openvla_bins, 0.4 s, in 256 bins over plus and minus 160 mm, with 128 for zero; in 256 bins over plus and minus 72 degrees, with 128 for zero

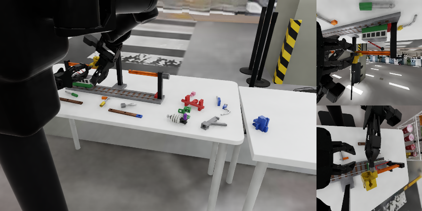R -313 -115 1137, -46 63 63, 45 -44 77, 29. L -365 -182 1126, 50 -42 76, 3 -87 -50, 13. Camera 559, 1 -86 -50

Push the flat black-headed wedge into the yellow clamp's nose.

128 128 128 128 128 128 90 131 124 136 128 128 128 0
